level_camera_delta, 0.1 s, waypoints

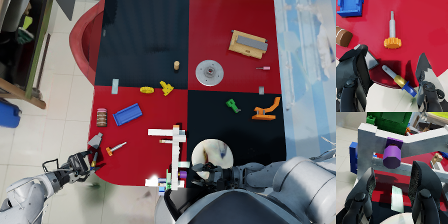R 97 888 -53, -100 0 3, 3 -26 96, 45. L -302 874 1, 62 64 46, 47 17 -87, 59. Camera 994, 0 97 22, 100 0 0

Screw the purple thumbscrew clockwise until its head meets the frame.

R493500501500500500501 L500501500500500500501
